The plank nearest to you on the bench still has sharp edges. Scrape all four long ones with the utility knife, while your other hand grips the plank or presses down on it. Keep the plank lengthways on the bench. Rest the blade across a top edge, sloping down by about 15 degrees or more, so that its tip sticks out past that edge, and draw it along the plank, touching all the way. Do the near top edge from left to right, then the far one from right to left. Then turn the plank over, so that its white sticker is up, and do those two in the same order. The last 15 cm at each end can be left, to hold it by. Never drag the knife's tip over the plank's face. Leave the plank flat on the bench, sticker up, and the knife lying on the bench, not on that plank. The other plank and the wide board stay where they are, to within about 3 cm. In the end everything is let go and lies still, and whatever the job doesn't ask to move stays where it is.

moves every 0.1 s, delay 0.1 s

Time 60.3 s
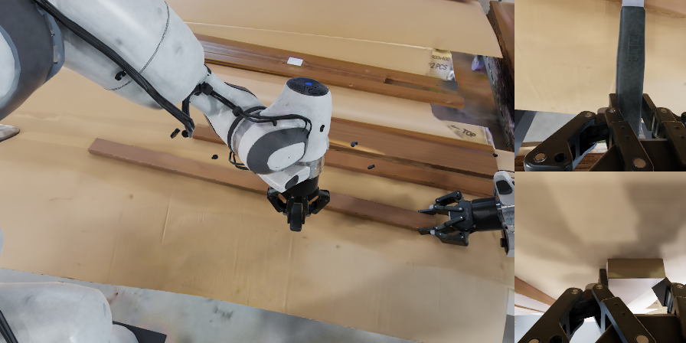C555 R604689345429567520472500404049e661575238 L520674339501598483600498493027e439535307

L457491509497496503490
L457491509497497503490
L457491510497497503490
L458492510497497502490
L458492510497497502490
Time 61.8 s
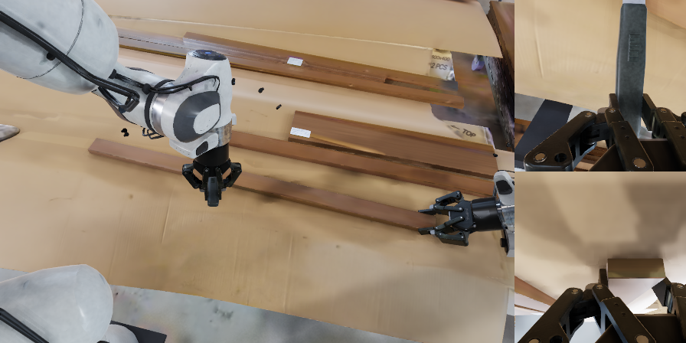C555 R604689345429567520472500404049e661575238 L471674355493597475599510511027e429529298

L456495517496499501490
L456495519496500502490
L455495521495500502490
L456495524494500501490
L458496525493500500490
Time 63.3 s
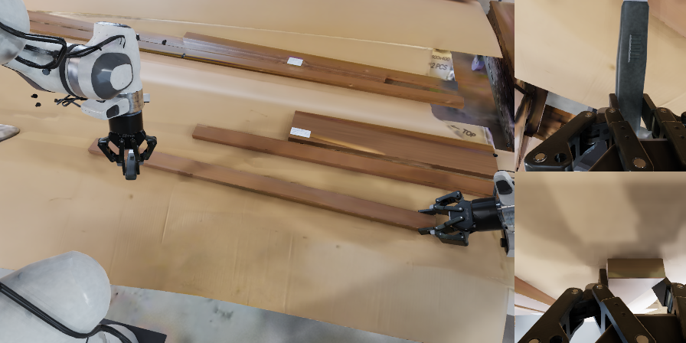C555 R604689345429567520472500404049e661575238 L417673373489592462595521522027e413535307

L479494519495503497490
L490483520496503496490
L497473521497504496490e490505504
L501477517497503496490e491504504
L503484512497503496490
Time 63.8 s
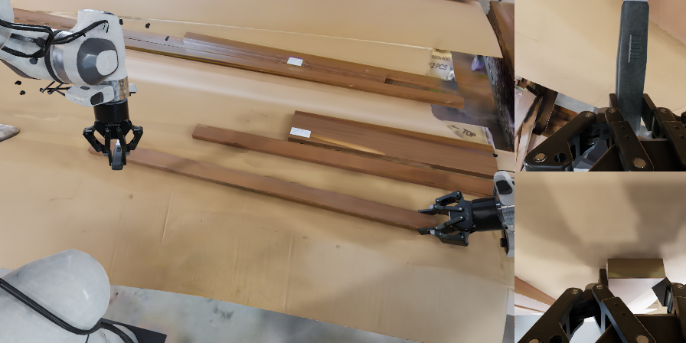C555 R604689345429567520472500404049e661575238 L412668378489591461595521523027e410536308

L502493507497503496490
L502498504497503496490
L503499503497504496490
L503499503497504496490
L503500504497503497490
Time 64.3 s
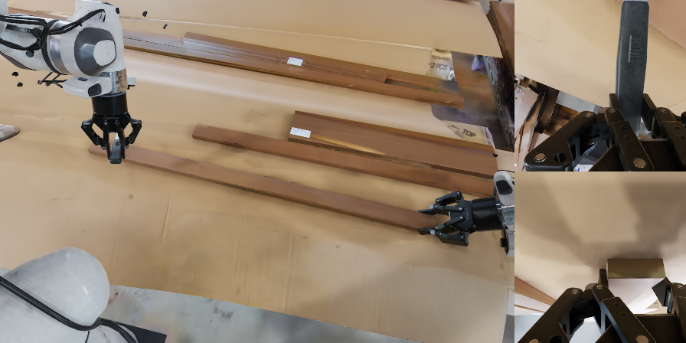C555 R604689345429567520472500404049e661575238 L412666379489591460596521521027e409536308

L503501504498501497490
L502502504
L502502502
hold
hold
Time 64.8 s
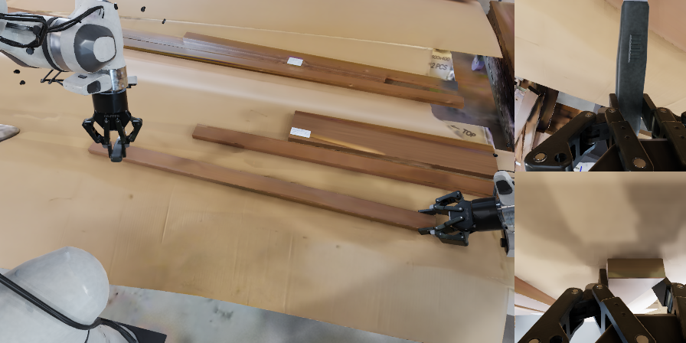C555 R604689345429567520472500404049e661575238 L412666380491591459596518519027e408537309

L501498499
L500498499
L500498499
L500498498
L500498498
L500498498
L500498498
R500499500 L501491500
R500497500 L501483502501498500490
R500497500 L505477511504492500490
R500497500 L508473518507485499490
R500497500 L512476528510476499490
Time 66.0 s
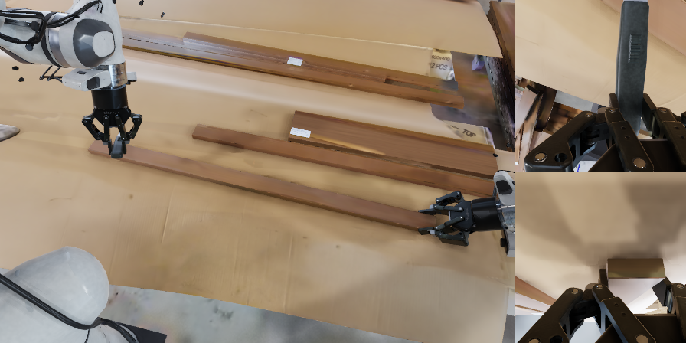C555 R604689345429567520472500404049e661575238 L413662383494592460596517524027e408537309

R500497500 L514481534513469499490
R500497500 L517490540515464500490
R500497500 L518497543516462501490
R500497500 L518504545515461502490
R500497500 L518508547515461503490
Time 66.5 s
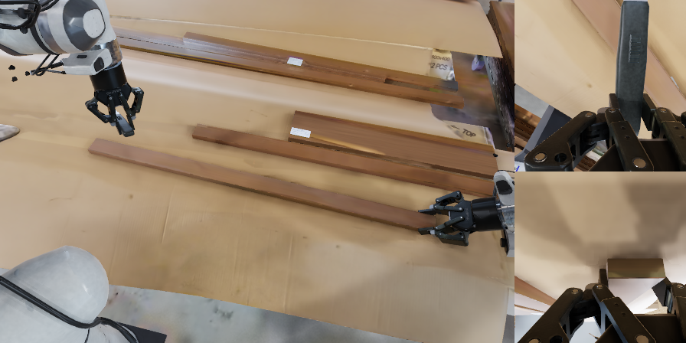C555 R604689345429567520472500404049e661575238 L418657397505597477578510562027e409535307

R500497500 L520515549514462504490
R500497500 L523522551513464504490
R500497500 L525533555511468504490
R500497501 L524542560509472505490
R499497501 L521553561506481505490
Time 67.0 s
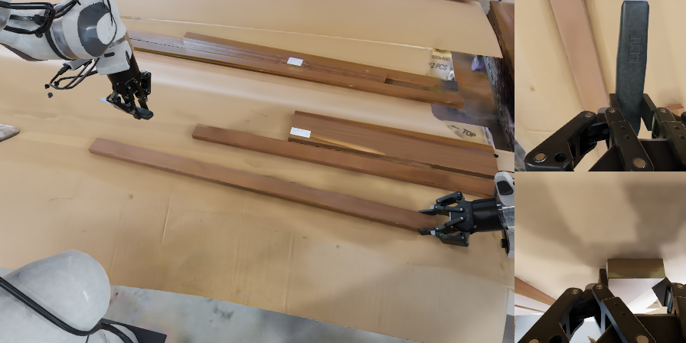C555 R605689344429567521472499404049e661575237 L425661414505600496544502590027e410539313

R499497501 L519562562503488503490
R499497501 L514563552502494502490
R499497501 L508561543501496501490
R499497501 L503551531502497501490
R499497501 L501541522502498502490
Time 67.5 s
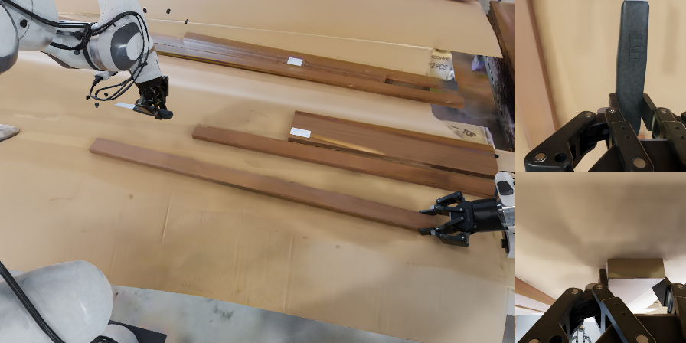C555 R605689344429567521472499404049e661575237 L430679428505600497536501593027e410552327

R499497501 L499530516502498503490
R499497501 L500522512502499504490
R499498501 L500517510502499504490
R499498501 L500516509502499503490
L500514509502499503490
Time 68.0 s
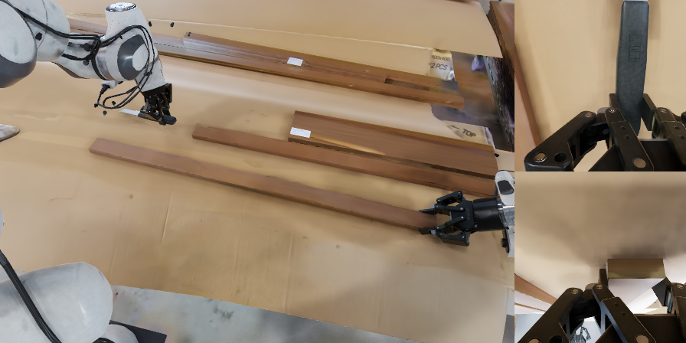C555 R605689345429567521472500404049e661575237 L430685430505600497535501594027e409558332

L499513508502499503490
L499512508502499503490
L499512508502499503490
L500511508502499503490
L500511508502499503490
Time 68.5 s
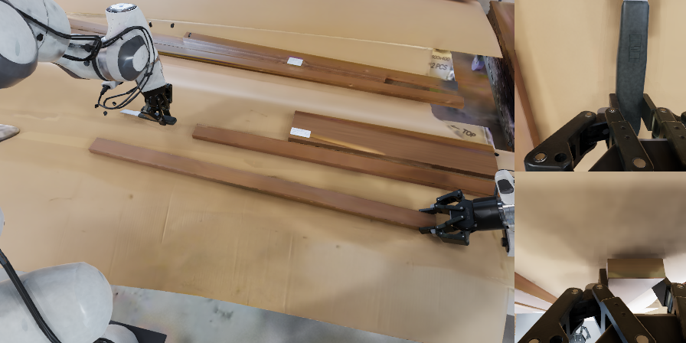C555 R604688345429567521472500404049e661575237 L430686431505600497535501594027e409559333

L501511507502499503490
L501508505
L500504503
L499500501
L498498500
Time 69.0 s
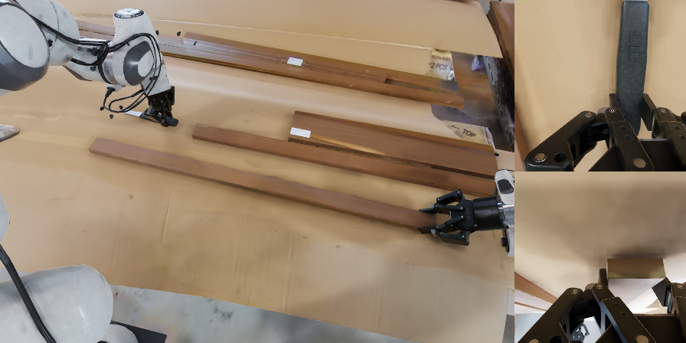C555 R604688345429567521472500404049e661575237 L431689433502600499534500594027e410560334

L498498499
L499498498
L499498498
L500498498
L500498498
L500498498
L500498498
L500498498
R500499499 L500498498500500499528
R500497499 L500498498500500499528
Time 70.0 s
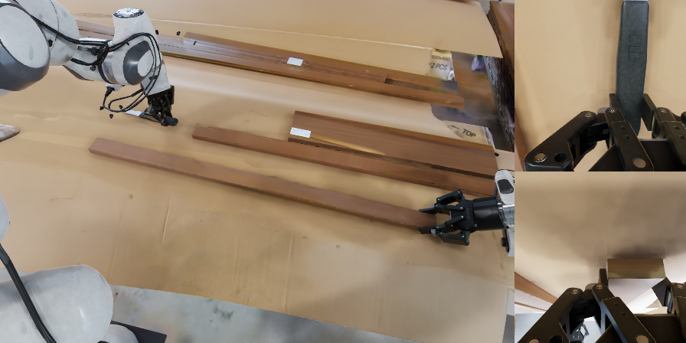C555 R604688345429567520472500404049e661575237 L430689433502600499534500594027e410560334

R500491499498500499490 L500498498500500499528
R500485499496500499490 L500498498500500499521
R500478498490500500490 L500493497500500499509
R500472497485501501490 L501487497
R501468496478502503490 L504477496500500500505
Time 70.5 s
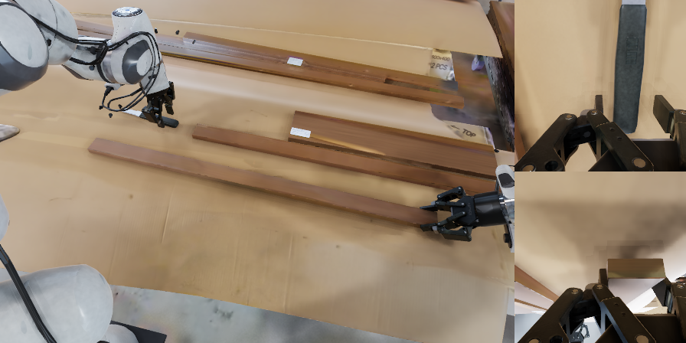C555 R604684345428568515472492404049e660572239 L430688434502600500534499594055e411559333

R501465497473502505490 L507469494499500501505
R501463499467503506490 L510467491502500509510
R501460502464504507490 L513469490504500517505
R500459505460505509490 L514475489508499526507
R501458507458507510490 L515480489510499532500
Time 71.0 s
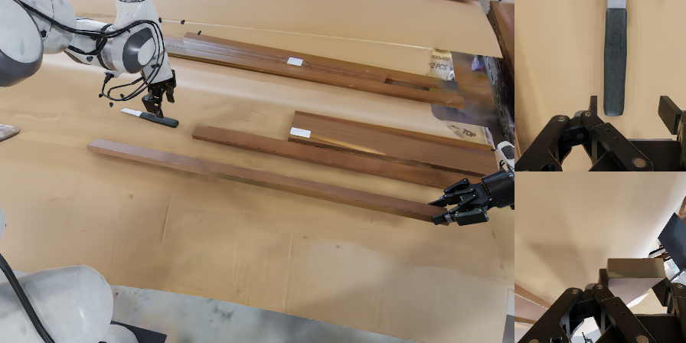C555 R604670341425564488472452417049e655566247 L432677435491599505535498594065e416554330

R502461507456508512490 L514483490512499535500
R503463509454510513490 L512485492513499535500
R503467510453512515490 L509486494512499533500
R502470514453514516490 L506487496511499530500
R502477516453515517490 L503488498509499525500
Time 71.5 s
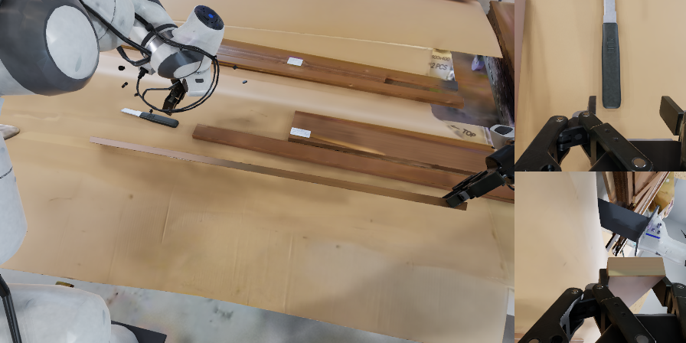C555 R604654339418541460475412461049e652569261 L439672432450585519535500593067e433551327

R502482518453516517490 L501489501508498521500
R503489519454516518490 L501491503507499517500
R504493519456516517490 L502492506506499514500
R504497518460515517490 L503493507505499511500
R503499518463515516490 L505494507504499509500
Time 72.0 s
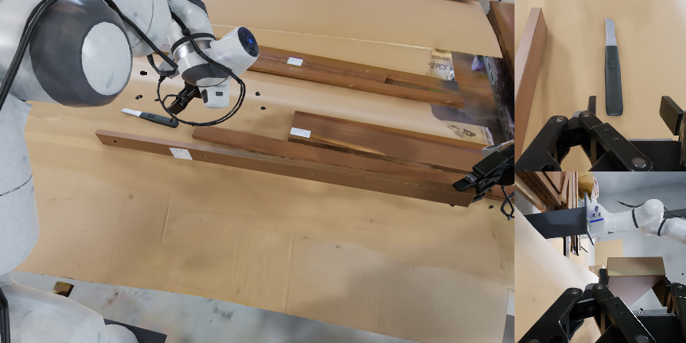C555 R603647339409504459488402518049e654582268 L441667430434571525535500594067e441551326

R503500517468515513490 L504497508502499507500
R503500517471516510490 L502500508502499505500
R502498516475518507490 L501502509501499504500
R501498514478520504490 L500504509501499503500
R501498512479522501490 L500504508501499503500
